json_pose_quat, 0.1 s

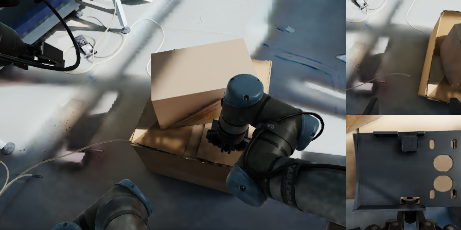R 307 -85 463, 1 0 -100, -24 -97 0, 17. L 372 363 795, 46 0 -89, 0 -100 0, 87. Camera 8 9 1158, 52 10 -85, 5 -99 -9
{"right": {"position": [0.307, -0.085, 0.463], "rotation": [0.000, -0.993, 0.120, -0.004], "gripper": 0.017}, "left": {"position": [0.372, 0.363, 0.795], "rotation": [0.002, 0.972, -0.002, 0.236], "gripper": 0.087}}

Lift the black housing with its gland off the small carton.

{"right": {"position": [0.306, -0.086, 0.412], "rotation": [-0.001, -0.994, 0.112, -0.003], "gripper": 0.000}, "left": {"gripper": 0.088}}
